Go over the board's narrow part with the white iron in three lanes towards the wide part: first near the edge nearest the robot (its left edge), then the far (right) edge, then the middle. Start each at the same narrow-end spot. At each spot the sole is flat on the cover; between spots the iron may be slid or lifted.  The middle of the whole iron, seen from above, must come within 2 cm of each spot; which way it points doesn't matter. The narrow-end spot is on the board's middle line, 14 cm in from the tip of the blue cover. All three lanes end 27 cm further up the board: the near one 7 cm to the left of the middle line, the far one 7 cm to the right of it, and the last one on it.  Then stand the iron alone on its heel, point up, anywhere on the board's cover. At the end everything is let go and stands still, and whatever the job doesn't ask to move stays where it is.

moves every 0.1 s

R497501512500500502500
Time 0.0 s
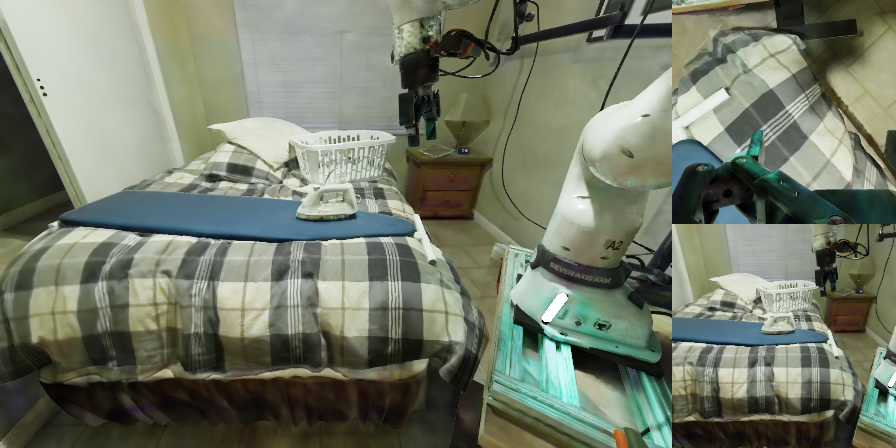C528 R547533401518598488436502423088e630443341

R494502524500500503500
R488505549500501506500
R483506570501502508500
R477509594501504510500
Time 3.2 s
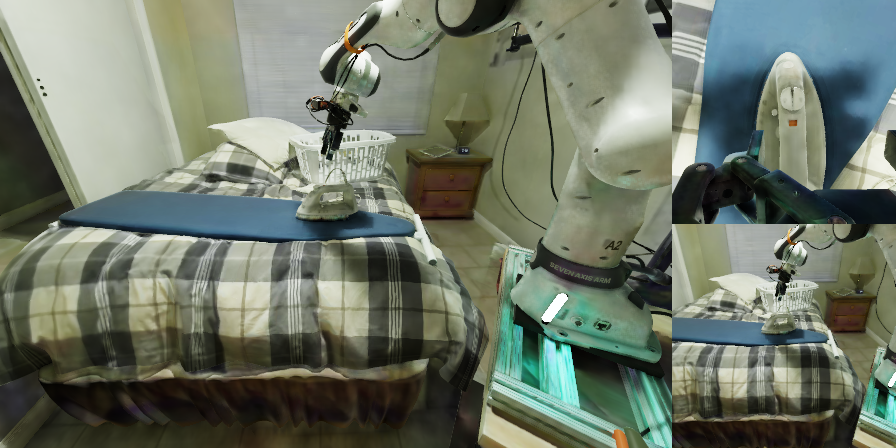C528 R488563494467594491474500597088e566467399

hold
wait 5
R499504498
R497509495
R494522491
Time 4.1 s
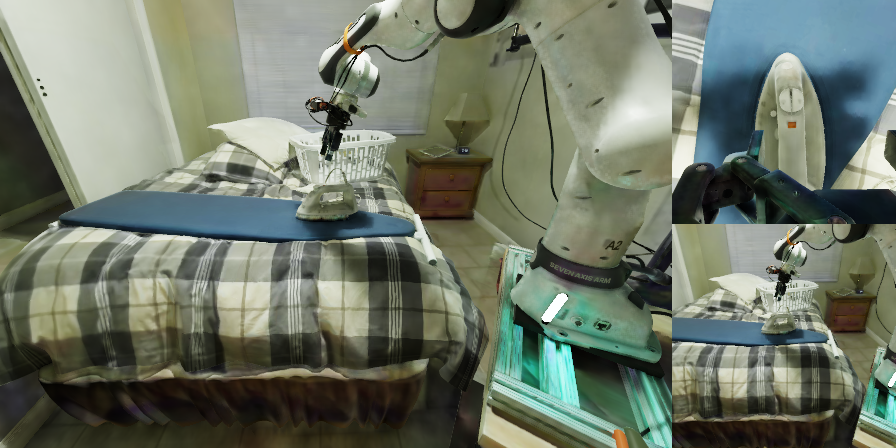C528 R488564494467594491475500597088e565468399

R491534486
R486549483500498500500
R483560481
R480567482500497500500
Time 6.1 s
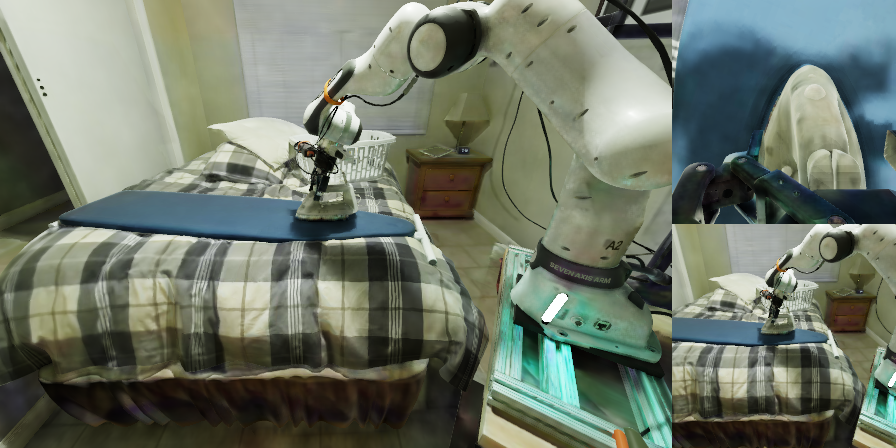C528 R477598487467594491472500596088e556483403

R501498498
R501499498
R502500498
R502501498
R502501498
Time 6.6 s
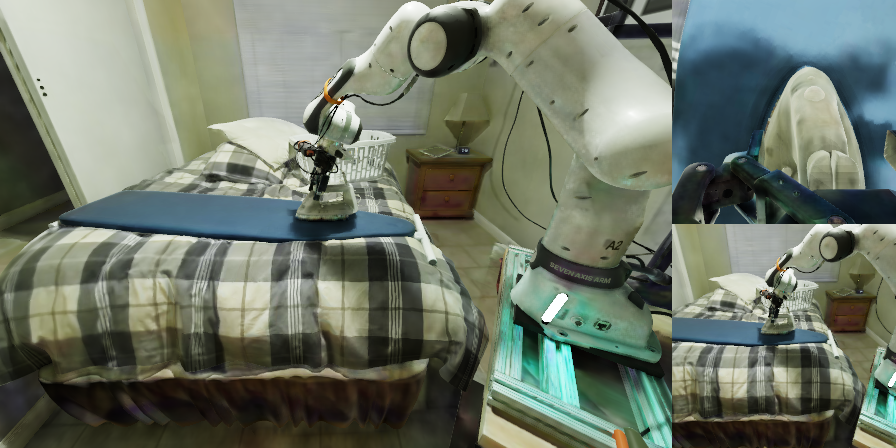C528 R477598487467594491472500596088e556483403

R502500498
R501500499
hold
hold
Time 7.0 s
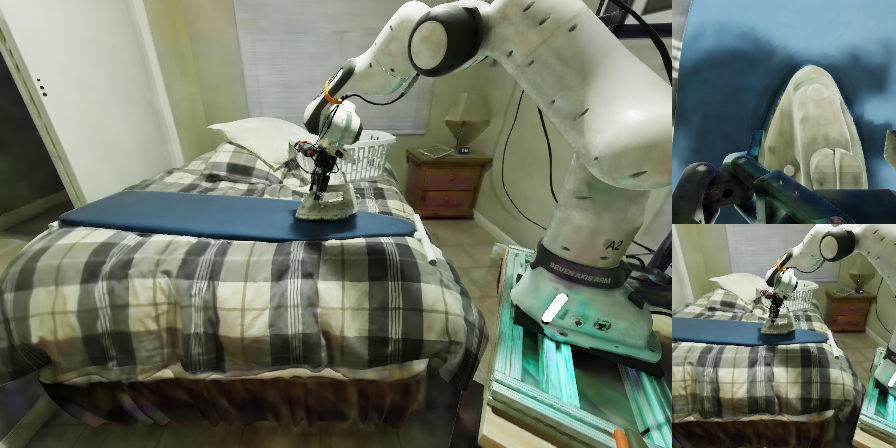C528 R477598486467594491472500596088e556482403

hold
hold
R500500500500500500460
R500500500500500500460
R500500500500500500460
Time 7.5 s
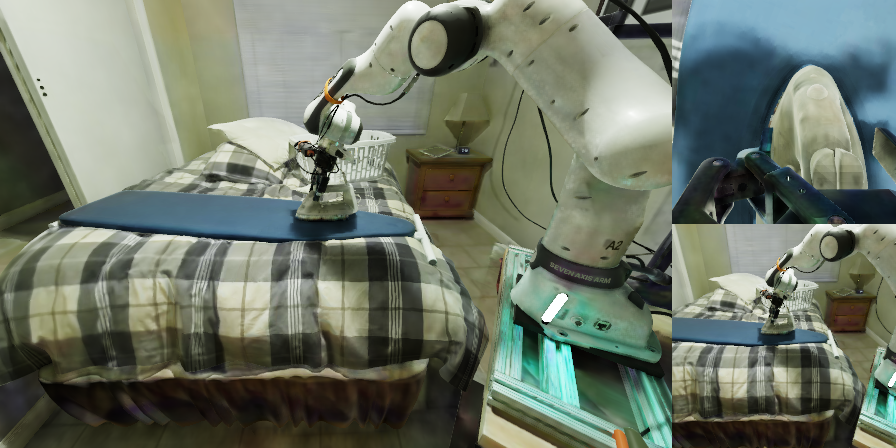C528 R477598486467594491472500596070e556482403

R500500500500500500460
R500500500500500500460
R500500500500500500460
R500500500500500500460
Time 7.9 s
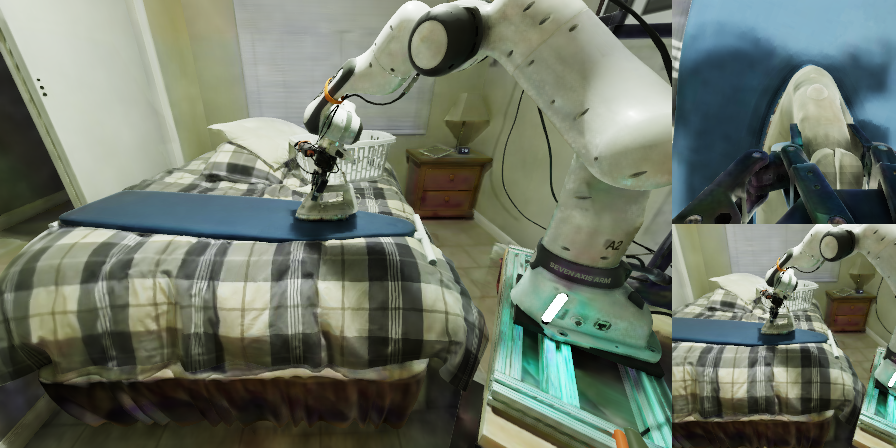C528 R477598486467594491472500596035e556482403

R500500500500500500462
R500500500500500500467
R500500500500500500467
R500500500500500500467
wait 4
R503491501498500505490
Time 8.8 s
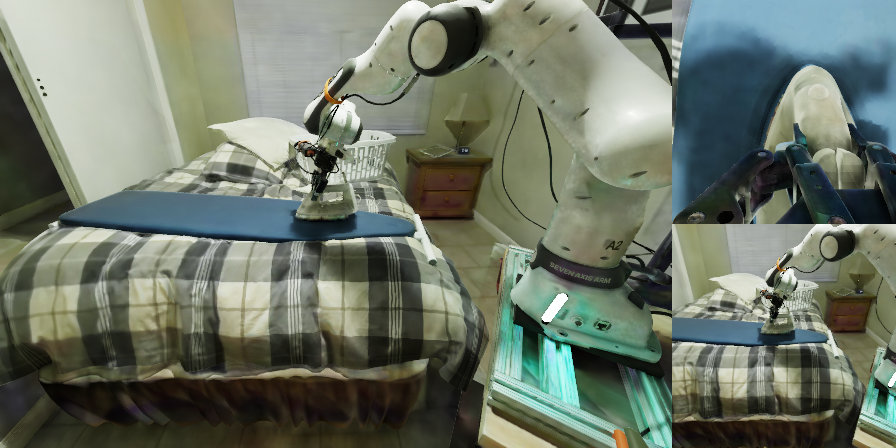C528 R477598486467594491472500596032e556482403

R505481502497500509490
R516470502495501515490
R527461503494502518490
R544458500495506518490
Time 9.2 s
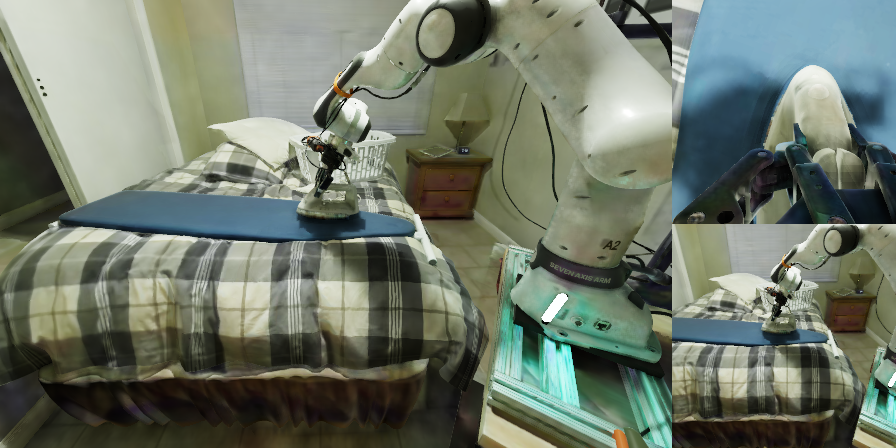C528 R481594488455589488474500597032e561478405

R558458497496508517490
R569465489497511513490
R575471484498514509490
R575476481499516505490
